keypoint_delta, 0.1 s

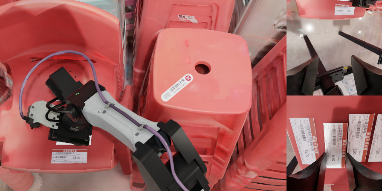R -127 909 353, -38 93 0, 0 0 100, 36. L -287 722 220, 37 82 43, 90 -42 3, 61. Camera 928, 5 88 47, 100 -6 0

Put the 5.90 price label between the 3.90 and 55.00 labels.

R495493499498498506496498492 L500500500504498500496502500
